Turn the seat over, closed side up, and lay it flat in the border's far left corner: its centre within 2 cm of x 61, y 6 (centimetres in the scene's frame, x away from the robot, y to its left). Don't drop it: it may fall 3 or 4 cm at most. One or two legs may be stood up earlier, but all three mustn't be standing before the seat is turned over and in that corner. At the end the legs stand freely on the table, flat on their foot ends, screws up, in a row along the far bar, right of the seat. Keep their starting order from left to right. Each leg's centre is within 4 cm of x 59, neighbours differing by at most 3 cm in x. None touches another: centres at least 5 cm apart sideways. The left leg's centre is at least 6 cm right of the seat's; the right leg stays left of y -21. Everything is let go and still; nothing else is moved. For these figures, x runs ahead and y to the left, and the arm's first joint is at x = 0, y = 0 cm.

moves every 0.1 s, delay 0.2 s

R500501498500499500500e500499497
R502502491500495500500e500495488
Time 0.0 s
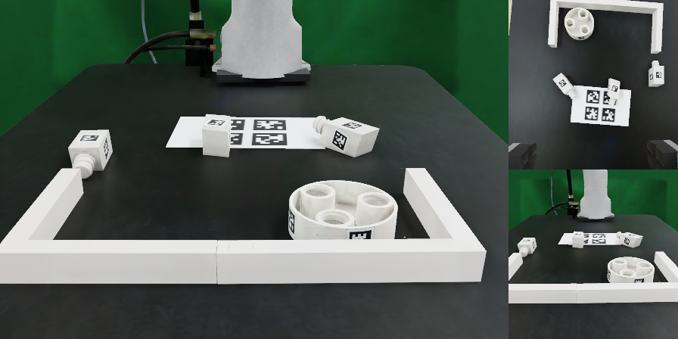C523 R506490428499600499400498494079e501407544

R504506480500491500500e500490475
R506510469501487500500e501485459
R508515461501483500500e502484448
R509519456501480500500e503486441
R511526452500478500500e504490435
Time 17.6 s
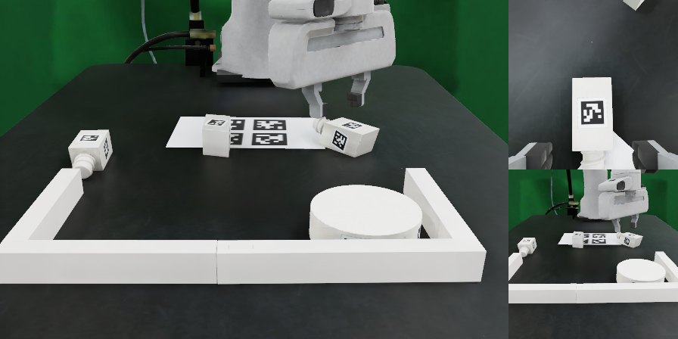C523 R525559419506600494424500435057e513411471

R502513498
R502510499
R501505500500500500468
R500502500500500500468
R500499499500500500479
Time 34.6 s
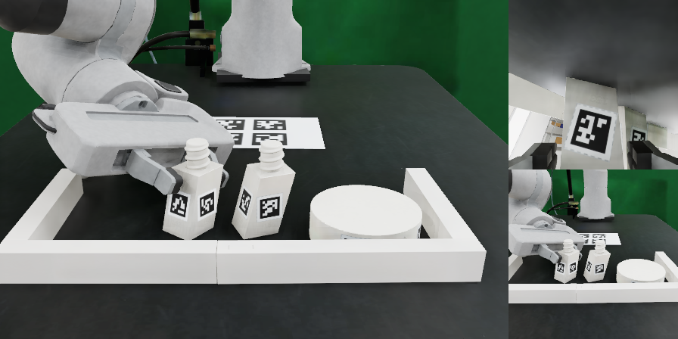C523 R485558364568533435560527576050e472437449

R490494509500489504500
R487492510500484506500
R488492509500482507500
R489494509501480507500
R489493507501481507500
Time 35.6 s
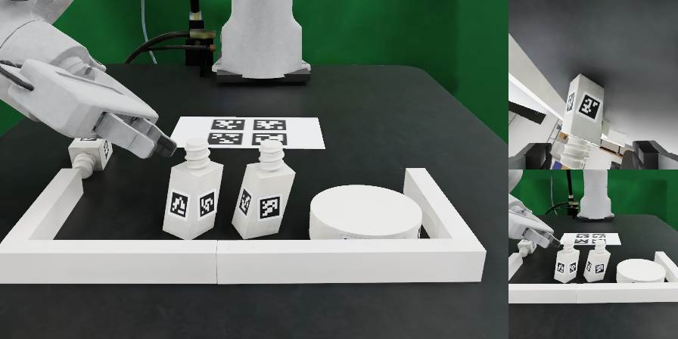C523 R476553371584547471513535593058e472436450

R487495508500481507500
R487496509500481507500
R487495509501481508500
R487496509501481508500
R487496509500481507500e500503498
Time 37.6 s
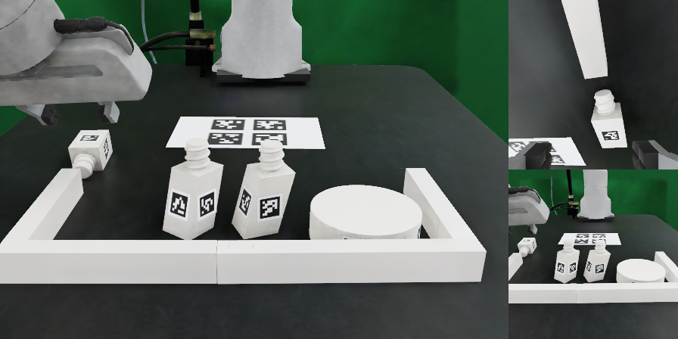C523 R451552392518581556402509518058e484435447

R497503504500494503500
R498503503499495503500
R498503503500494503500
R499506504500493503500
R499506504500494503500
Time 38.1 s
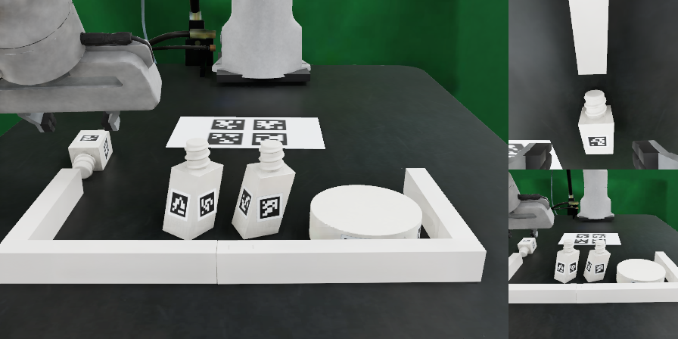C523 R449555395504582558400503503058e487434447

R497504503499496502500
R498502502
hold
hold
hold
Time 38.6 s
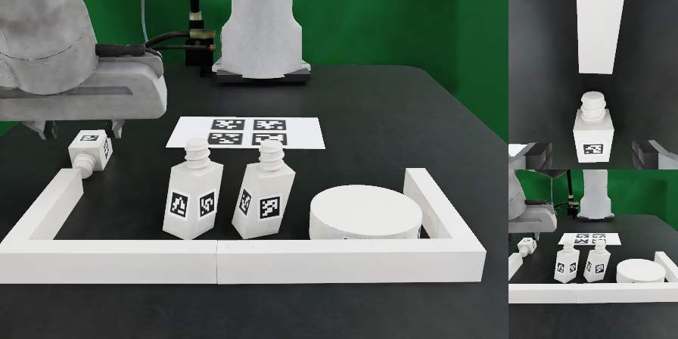C523 R449557396498582557400501496058e488433446

hold
R499507505
R499515509
R499522513
R498523512
R498515508
R499509505
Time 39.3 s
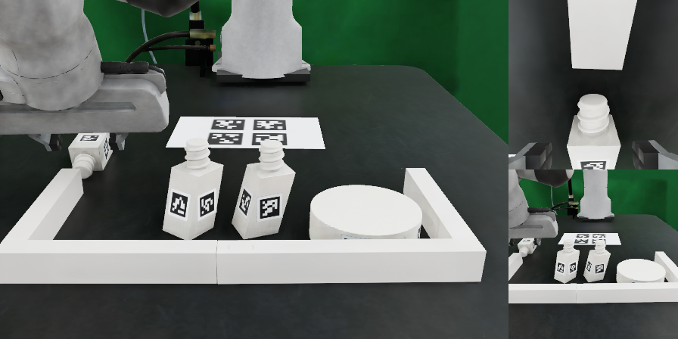C523 R449563400498582557400500496058e488435446

R500503502500500501467
R500502501500500501467
R500501500500500500479
R500501500500500500491
R500501500500500500491
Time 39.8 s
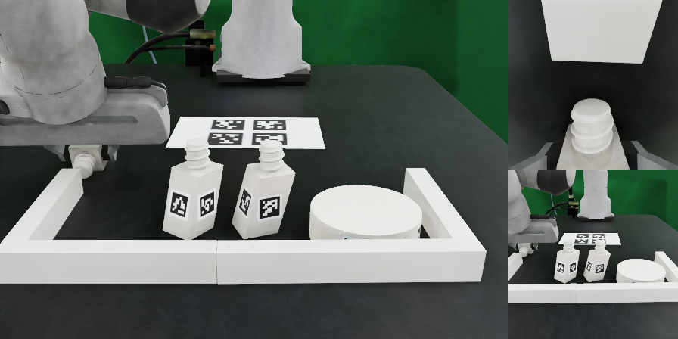C523 R449566402498582557400500496034e488436445

R500501500500501500491
R500494499496499497490
R501488497491496494490
R503483496486495492490
R504483497485494491490
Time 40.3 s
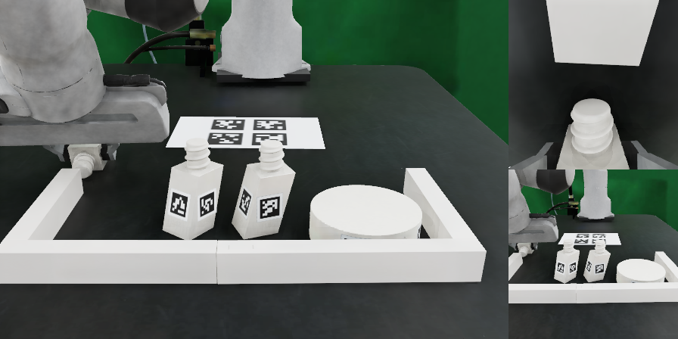C523 R449565401499584554400502494034e487434446

R506487494484494490490
R506488492484494490490
R507488490485494490490
R507488490485493491490
R508490488484493490490
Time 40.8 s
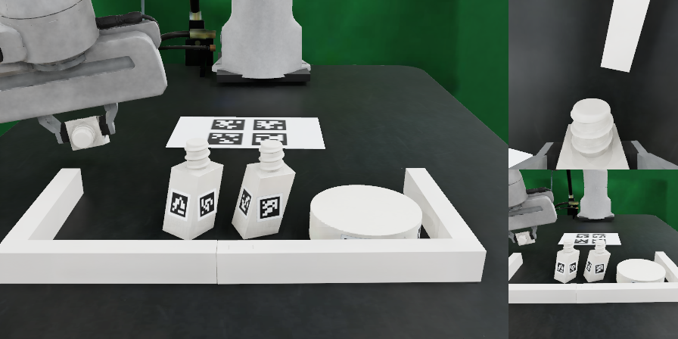C523 R450558397508595530403514481034e484424456

R508491489484494490490
R508492488484494490490
R508492487484494490490
R510493486484494490490
R509493486484494490490
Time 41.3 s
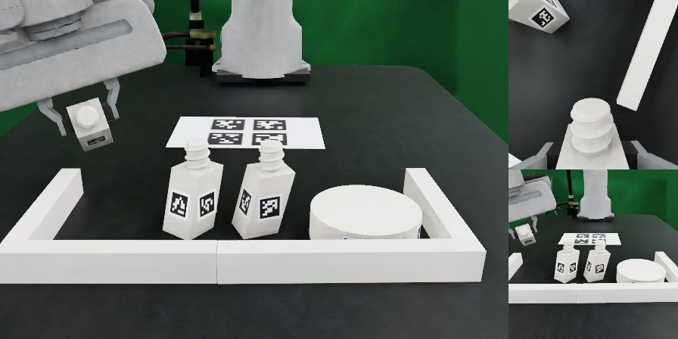C523 R454553390522597504409522464034e479420463

R509494486484493490490
R509495486484493490490
R508497484484494490490
R508497483484494490490
R509497483484494490490
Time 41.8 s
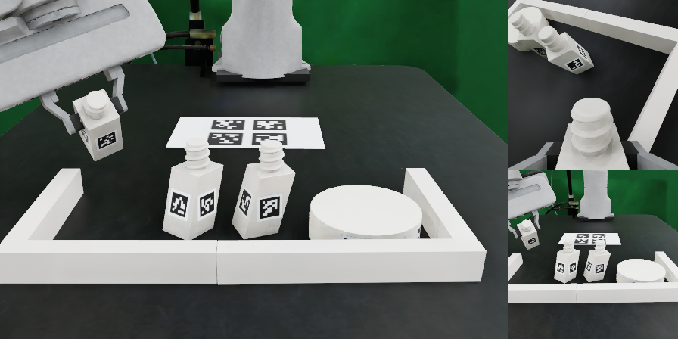C523 R458550383539590482419524447034e473420466

R509497484484493490490
R509498484484493490490
R508499484484494490490
R508501484484494490490
R508502484484494490490
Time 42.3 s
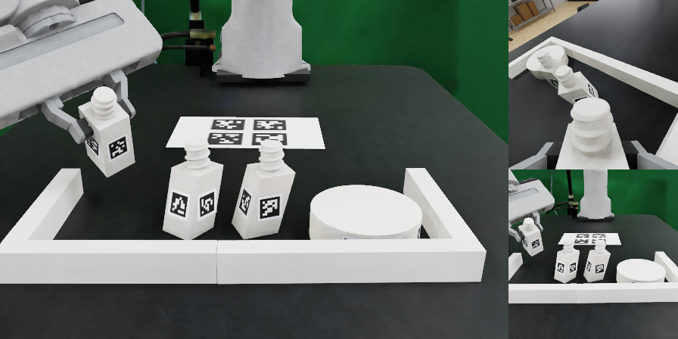C523 R462549375557574464430520431034e463425467

R508504485484493490490
R507504485484494490490
R504502491491497494490
R503503493492497495490
R505503494491495495490
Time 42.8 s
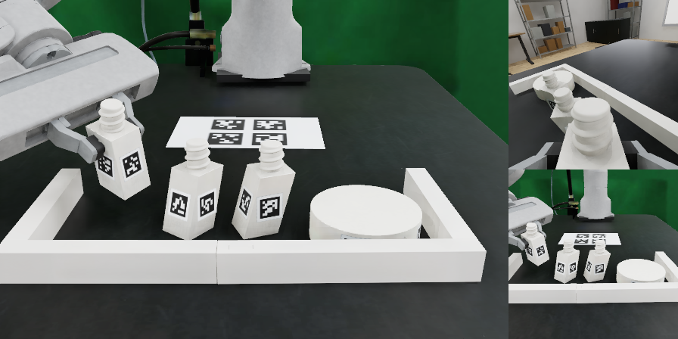C523 R466551369571554454440511421034e452435467

R504506492489496493490
R498506496494498496490
R500502498496499498490
R503500497496498498490
R503505497495497497490
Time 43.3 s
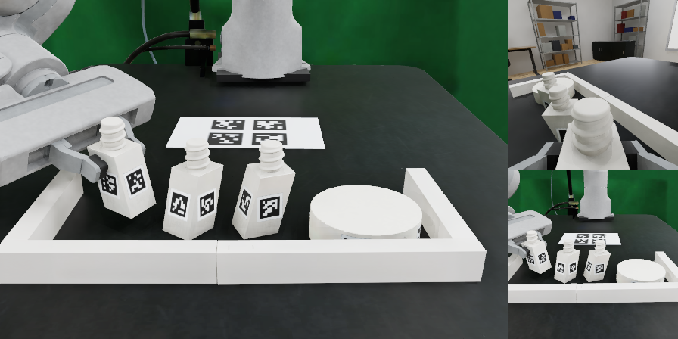C523 R467554366577541451445504416034e445444467

R500508498494498496490
R499504499496498497490
R500500499
R500498499
R500498499
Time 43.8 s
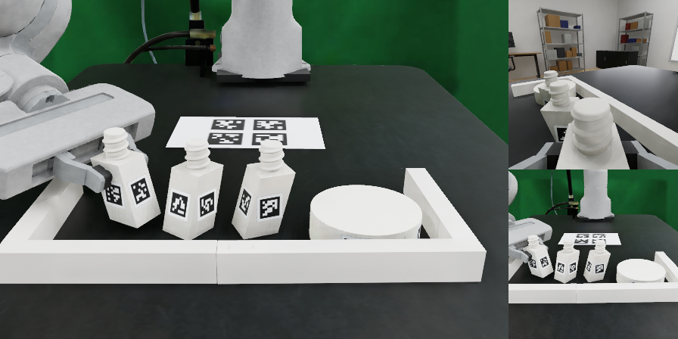C523 R468557366581534451448501415034e442449466

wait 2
R500502500
R500506500
R500508500
R500508499
R500503499499500501516
R500500499499500501516
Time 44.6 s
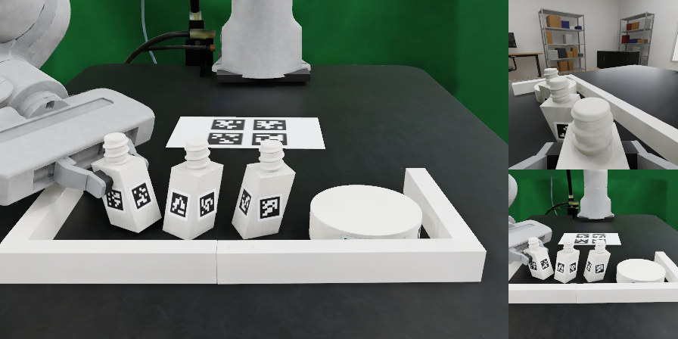C523 R468558366581533452449501414034e442450466

R498499500500500500515
R497499502
R494492504
R491486506
R486475509
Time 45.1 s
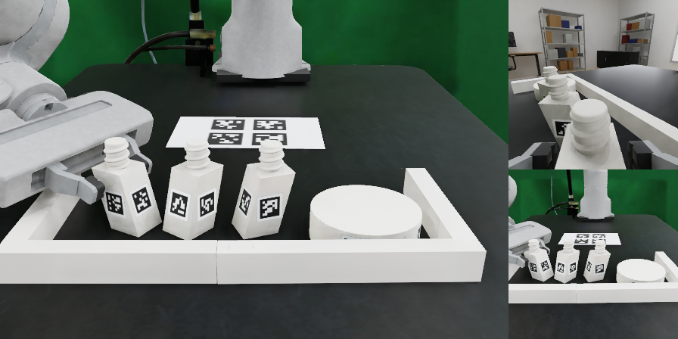C523 R467558365581533452449500414050e442450466

R484469511
R484469512
R485472511
R492480507
R497483503
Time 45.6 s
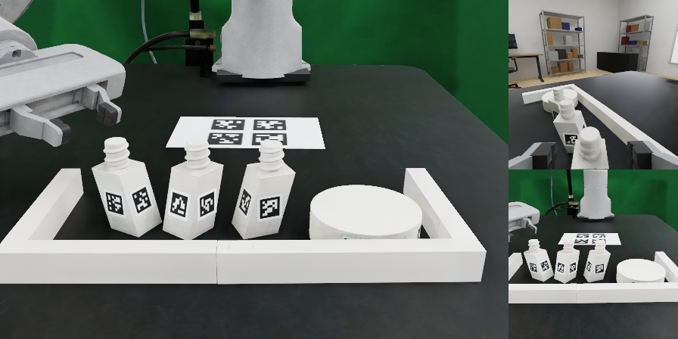C523 R459545370581533452449500414050e443441472

R501491501
R501497500
hold
hold
hold
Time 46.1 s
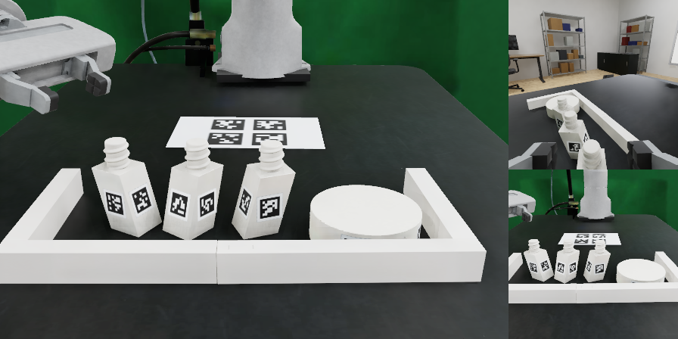C523 R458539371581534452449500414050e445437474

hold
hold
hold
hold
hold
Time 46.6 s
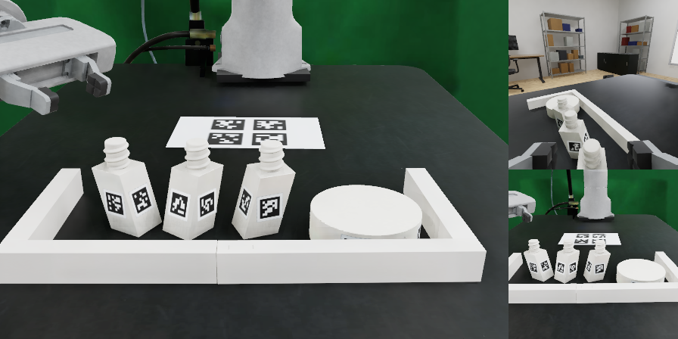C523 R458540371581533452449500414050e445437474

hold
hold
hold
hold
hold
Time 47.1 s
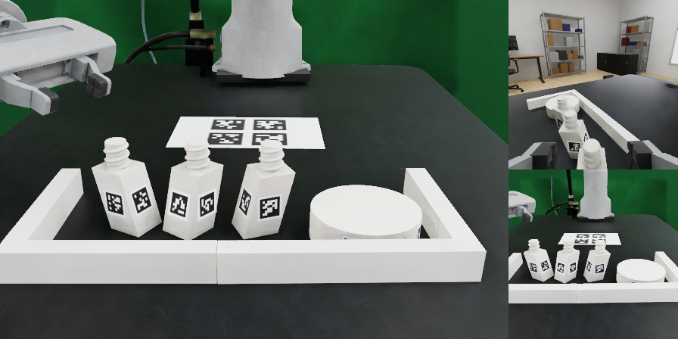C523 R458540371581533452449500414050e445437474

hold
hold
hold
hold
hold
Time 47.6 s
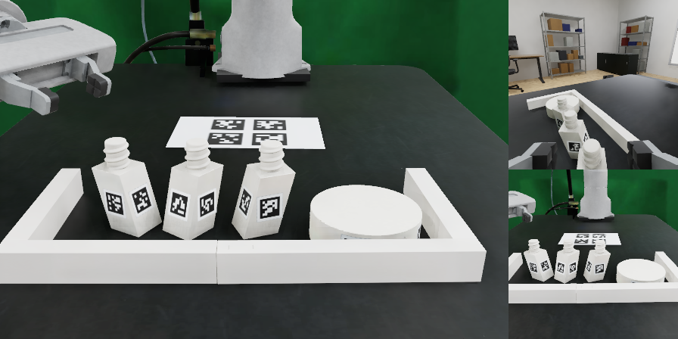C523 R458540371581533452449500414050e445437474

done
